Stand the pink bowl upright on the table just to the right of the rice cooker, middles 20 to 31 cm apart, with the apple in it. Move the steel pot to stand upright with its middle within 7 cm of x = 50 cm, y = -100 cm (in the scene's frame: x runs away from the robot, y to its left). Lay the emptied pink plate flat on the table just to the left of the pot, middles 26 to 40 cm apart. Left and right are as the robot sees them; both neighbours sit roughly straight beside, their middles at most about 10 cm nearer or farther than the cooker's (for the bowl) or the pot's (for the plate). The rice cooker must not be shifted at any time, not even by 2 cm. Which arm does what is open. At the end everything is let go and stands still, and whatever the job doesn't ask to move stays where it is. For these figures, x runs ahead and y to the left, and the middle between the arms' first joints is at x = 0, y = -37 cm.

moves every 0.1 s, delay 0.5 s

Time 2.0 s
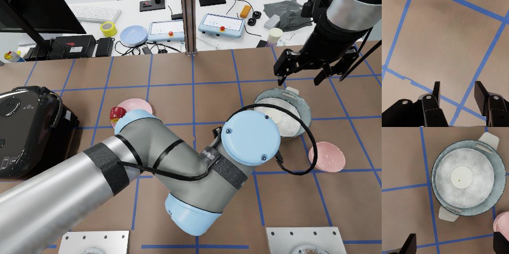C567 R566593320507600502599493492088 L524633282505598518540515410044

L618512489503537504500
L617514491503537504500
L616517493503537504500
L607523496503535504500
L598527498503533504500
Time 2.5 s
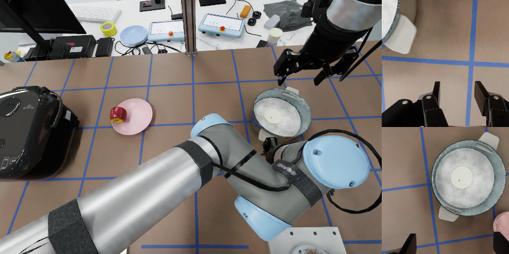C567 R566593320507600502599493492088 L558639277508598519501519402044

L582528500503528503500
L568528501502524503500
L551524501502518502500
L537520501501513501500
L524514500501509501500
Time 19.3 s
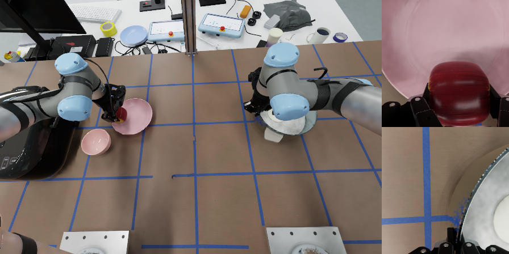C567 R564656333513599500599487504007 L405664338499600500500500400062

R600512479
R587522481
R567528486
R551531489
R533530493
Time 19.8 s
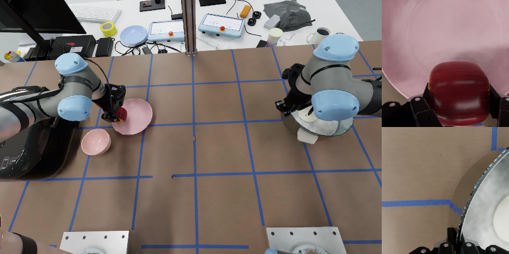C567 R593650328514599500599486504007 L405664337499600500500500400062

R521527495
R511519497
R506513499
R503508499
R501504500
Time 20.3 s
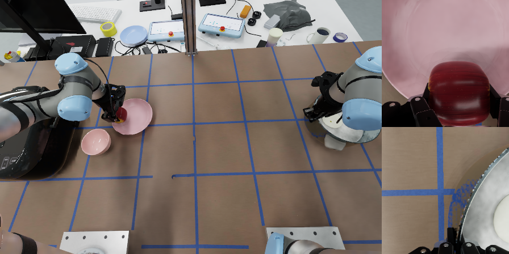C567 R618656323514599500599486504007 L405664337499600500500500400062

R501503500
hold
hold
hold
hold
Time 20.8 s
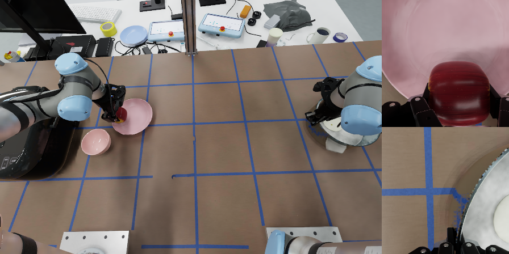C567 R622661323514599500599486504007 L405664337499600500500500400062

hold
hold
hold
R500499500500500499519 L500495500
R500499500500500499519 L500491500
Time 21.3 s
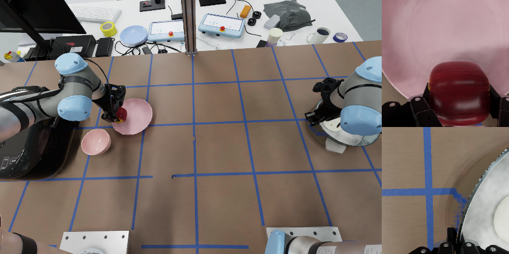C567 R622661323514599500599486504007 L405664337499600500500500400062

R500498500500500499519 L499482498
R499498500500500500519 L498474496
R497490500500499500515 L495465490
R496482500 L492459485
R491464500 L488456477
R486449500 L485456470
R467443500502503504500 L481464462
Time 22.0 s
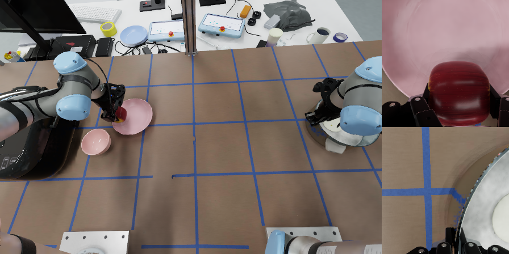C567 R622661323515599500599485504018 L405662337499600500500500400062

R450442500503506507500 L479472456
R425456499504509511500 L476483450
R407470498504511513500 L474492447
R393485497504512514500 L475498447
R385495496504512515500 L475502449
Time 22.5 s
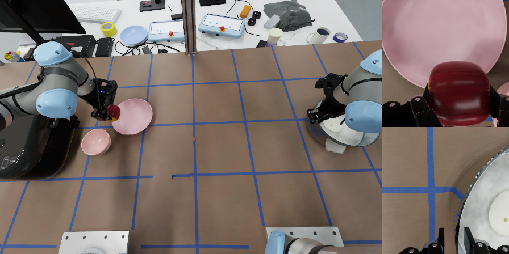C567 R620654323515599500599485504026 L403651332499600500500500400062

R380503494504512516500 L478503454
R378507494505512516500 L480504459
R377509494505512516500 L483503465
R377510494505513516500 L486503471
R377510494505513516500 L489502478
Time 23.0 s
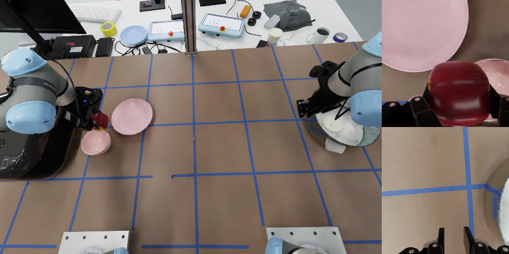C567 R598642322505600503600496495026 L396645318499600500500500400062

R377510494505513516500 L492502483
R377511494504513516500 L495501489
R377511494504512516500 L497501493
R377511494504512516500 L498500496
R377511494504512516500 L499500498
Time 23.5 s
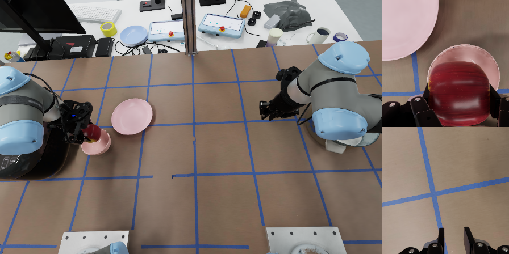C567 R562643321489599509598512483026 L390646306499600500500500400062

R377511494504512516500
R377511494504513516500
R377511495505513516500
R377512496505513516500
R378516498505512516500
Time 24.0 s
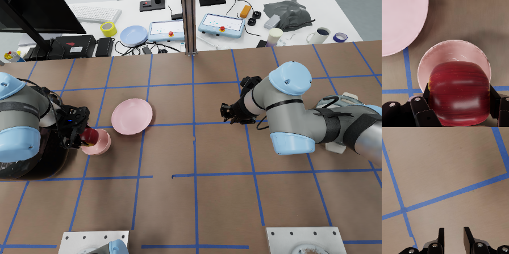C567 R525646320475595517591529471026 L389647303499600500500500400062

R379519500505512516500
R387522503504512515500
R395525506504511514500
R411525507503509512500
R425524508503508511500
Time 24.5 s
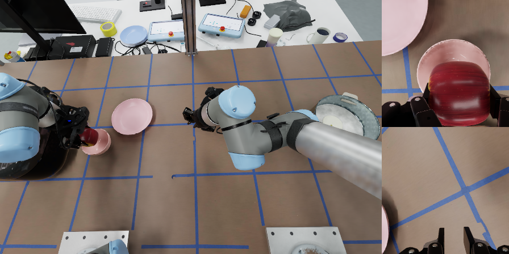C567 R488649318463589526581545461026 L388647303499600500500500400062

R443520507502506508500
R458516506501505506500
R473512504501503504500
R484508502
R492505501
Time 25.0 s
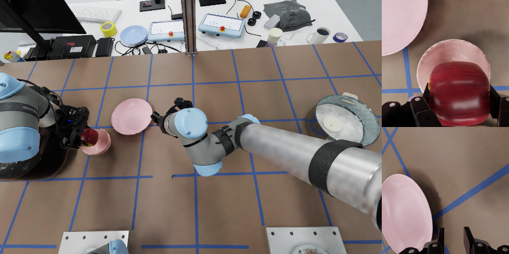C567 R456655319454582535568558455026 L388647303499600500500500400062

R496504501
R498503501
R499502500
hold
hold
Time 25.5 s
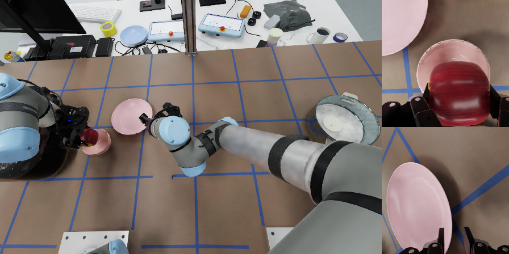C567 R444659321450578538562563453026 L388647303499600500500500400062

hold
hold
R497504504 L500509501
R493508507 L499518502
R488513511 L499530502
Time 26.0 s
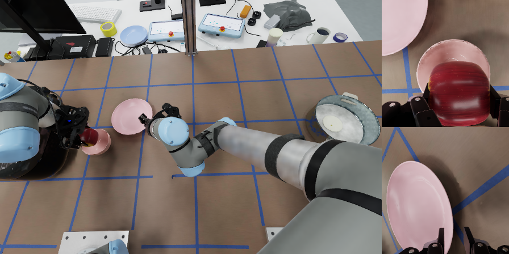C567 R443660321450578538562563453026 L388647303499600500500500400062

R485516513 L499539501
R483519514 L500541501
R483521515 L500540500
R484520513 L500534500
R486519512 L500529500
R490513508 L500520499
R494508505 L500513499
R496505503 L501507499
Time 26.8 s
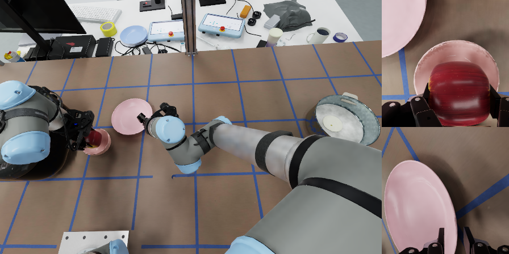C567 R439663324450578538562563453026 L388655303499600500500500400062

R498502502 L500504499
L500502500
hold
hold
hold
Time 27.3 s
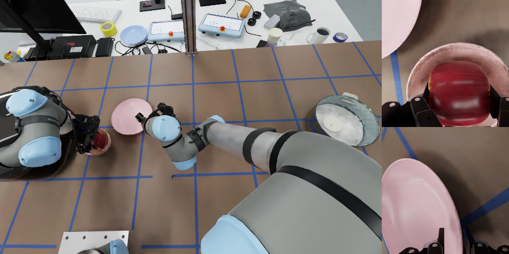C567 R436668327450578538562563453026 L388663303499600500500500400062

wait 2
R500500499500500500475 L500499500500500500514
R500500499500500500475 L500499500500500500512
R500500500500500500475 L500490500500500500512
L500481500500500500512
R501500500500500500482 L501460500501500500508
